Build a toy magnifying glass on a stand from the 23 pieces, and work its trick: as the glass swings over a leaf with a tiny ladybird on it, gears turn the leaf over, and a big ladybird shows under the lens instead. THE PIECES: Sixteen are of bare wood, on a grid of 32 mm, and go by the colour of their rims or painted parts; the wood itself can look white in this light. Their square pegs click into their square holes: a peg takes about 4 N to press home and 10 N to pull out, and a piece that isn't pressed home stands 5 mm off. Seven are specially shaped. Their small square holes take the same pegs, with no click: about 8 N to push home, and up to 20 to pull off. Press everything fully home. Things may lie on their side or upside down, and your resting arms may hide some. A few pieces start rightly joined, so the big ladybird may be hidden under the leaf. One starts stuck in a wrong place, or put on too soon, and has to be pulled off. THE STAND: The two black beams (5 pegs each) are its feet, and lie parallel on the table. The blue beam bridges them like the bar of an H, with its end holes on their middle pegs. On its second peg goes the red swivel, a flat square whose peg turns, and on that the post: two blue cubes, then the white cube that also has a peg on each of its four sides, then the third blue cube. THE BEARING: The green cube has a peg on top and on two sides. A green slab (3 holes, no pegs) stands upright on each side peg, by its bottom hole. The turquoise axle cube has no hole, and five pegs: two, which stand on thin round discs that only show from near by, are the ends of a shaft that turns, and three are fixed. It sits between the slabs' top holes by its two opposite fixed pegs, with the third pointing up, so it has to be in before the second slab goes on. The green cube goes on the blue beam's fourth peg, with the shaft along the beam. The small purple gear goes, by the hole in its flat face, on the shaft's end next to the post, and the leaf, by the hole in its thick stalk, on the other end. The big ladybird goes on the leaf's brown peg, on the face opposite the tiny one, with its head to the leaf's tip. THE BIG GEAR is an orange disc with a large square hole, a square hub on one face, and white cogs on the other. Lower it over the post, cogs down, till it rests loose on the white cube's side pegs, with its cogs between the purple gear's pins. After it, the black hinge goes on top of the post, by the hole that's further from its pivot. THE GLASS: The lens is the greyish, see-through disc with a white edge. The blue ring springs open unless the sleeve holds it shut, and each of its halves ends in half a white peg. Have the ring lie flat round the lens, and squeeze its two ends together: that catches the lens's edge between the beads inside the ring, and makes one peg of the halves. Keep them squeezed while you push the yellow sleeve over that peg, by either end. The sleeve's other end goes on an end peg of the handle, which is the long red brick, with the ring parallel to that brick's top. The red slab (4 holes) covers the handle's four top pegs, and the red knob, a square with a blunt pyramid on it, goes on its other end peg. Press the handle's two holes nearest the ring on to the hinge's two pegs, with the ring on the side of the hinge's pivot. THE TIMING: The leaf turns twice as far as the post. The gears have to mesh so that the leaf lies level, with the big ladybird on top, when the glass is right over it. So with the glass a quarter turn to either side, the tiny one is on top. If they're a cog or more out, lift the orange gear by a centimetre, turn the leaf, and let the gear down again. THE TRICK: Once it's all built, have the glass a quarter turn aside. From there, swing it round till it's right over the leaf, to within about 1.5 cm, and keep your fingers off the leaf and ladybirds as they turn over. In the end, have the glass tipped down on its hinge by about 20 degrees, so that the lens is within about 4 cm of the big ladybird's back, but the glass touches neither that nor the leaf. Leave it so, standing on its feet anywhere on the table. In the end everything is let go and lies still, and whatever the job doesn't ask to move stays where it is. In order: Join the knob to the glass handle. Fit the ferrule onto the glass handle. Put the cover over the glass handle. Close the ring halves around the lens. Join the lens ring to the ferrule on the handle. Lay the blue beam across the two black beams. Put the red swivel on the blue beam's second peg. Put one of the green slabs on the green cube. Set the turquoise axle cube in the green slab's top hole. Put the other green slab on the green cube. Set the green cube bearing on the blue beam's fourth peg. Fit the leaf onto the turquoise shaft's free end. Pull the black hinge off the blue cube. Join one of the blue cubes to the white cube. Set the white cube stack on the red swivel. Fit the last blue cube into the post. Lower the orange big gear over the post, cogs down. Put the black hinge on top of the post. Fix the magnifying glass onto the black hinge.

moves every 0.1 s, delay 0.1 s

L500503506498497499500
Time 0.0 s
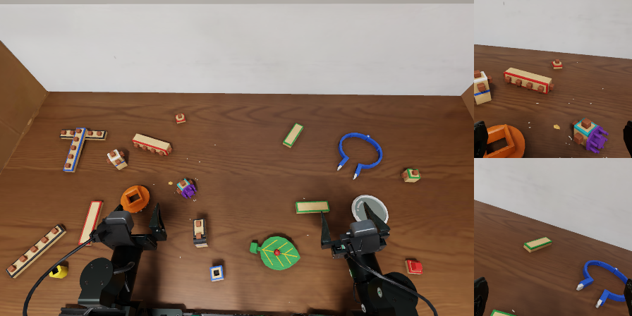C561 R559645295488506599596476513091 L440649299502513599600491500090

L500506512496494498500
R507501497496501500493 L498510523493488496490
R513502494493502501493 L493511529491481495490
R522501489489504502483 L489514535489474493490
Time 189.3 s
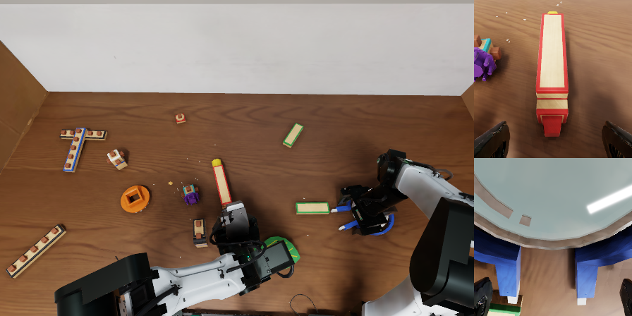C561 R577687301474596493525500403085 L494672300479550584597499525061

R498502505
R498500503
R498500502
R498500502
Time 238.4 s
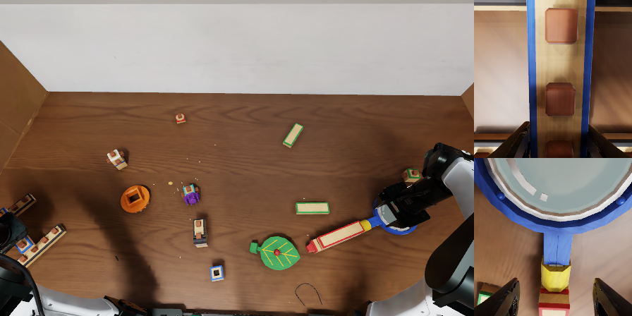C561 R596675298478597493536502407048 L348679287478596519563500577032

L505510498
L505509498
L505508499
L504508499
L504508499
L505508499
L504507499
L504507499
L504507499
L504507499
L504507499
L504506499
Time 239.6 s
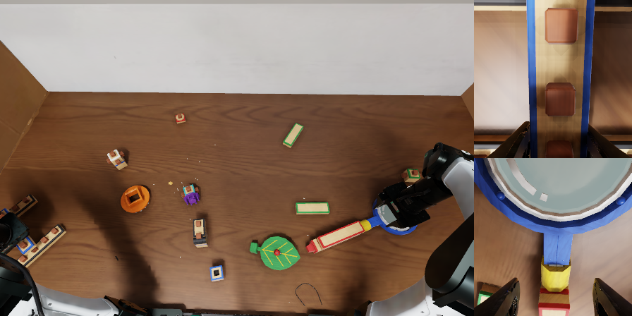C561 R596675298478597493536502407048 L349681287479596518563499577032

L503505499
L502502499
hold
hold
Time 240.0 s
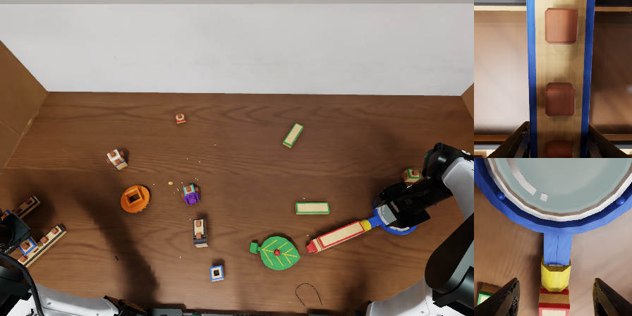C561 R596675298478597493536502407048 L349682286480596518563499577032

hold
L501502499
L502505498
L501504499
L500502500
L499501501
L499502501
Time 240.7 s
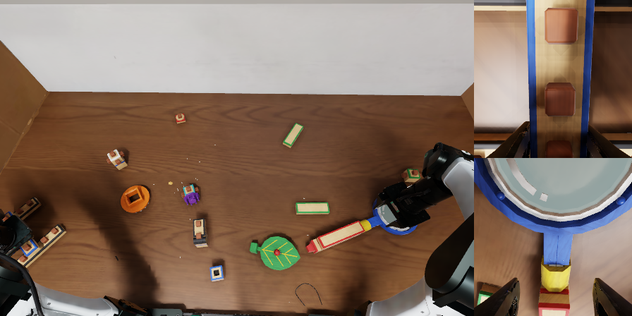C561 R596675298478597493536502407048 L350683286480596517563499578032

L500503501
L500503501
L500502501
L500502501
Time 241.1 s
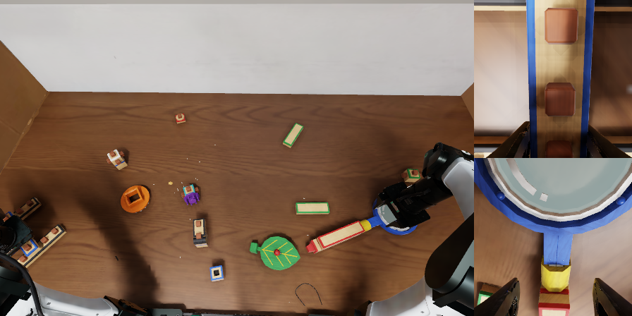C561 R596675298478597493536502407048 L350684286480596517563499578032

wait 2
L500502501500500501490
L499504501
L505512498498499498490
L509519495497499495490
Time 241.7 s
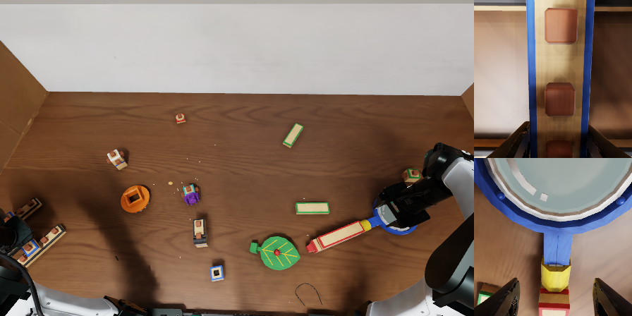C561 R596675298478597493536502407048 L349684286479596518563499578032

L514525493496499493490
L519529491495500491490
L523530489494500490490
L527536487493500488490
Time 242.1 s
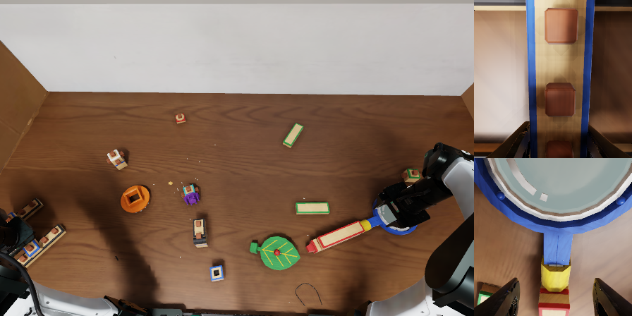C561 R596675298478597493536502407048 L349686286480596518563499578032

L527535487493500488490
L527535487493499488490
L519525491495499491490
L511515495497500495490
L505507498499500498490
L500499501500500501490
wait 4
L499487502
L497475502501500502490
L502463508501502502490
L507451514501503503490
L519448524502506504490
L529447535503509506490
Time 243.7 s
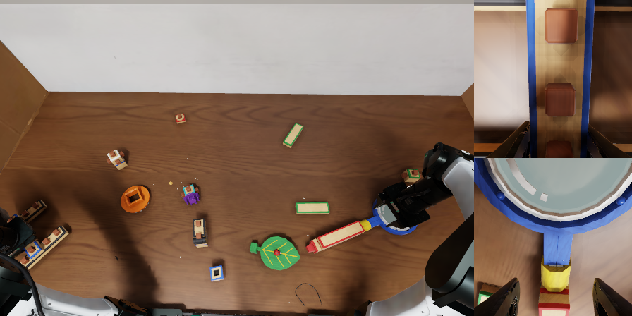C561 R596675298478597493536502407048 L355682285486598514564498577032

L538448540504510506490
L543452538503509505490
L547458533503508504490
L549462530502508503490
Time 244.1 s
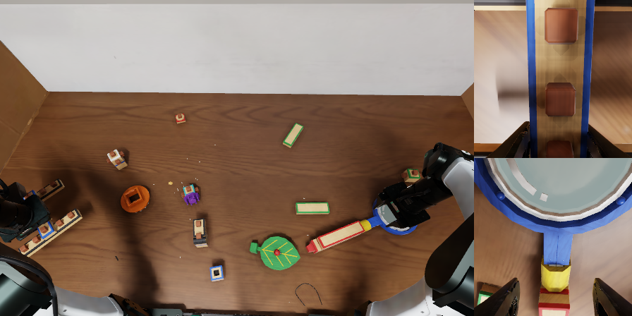C561 R596675298478597493536502407048 L369671297486597518575498566032

L552466526502508502490
L554468525501507502490
L556470523502507502490
L557472521502507503490
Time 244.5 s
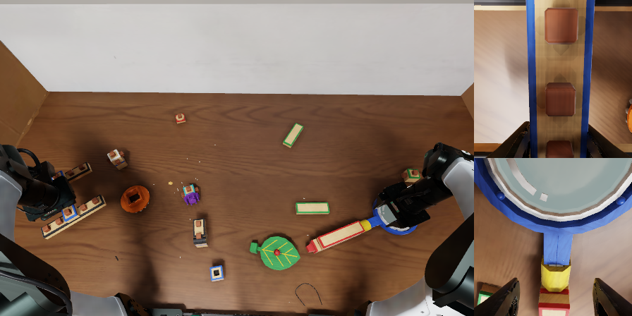C561 R596675298478597493536502407048 L388663306490598519583498556032

L557473519503506503490
L558476516502506502490
L558476516503506502490
L557473517504506502490
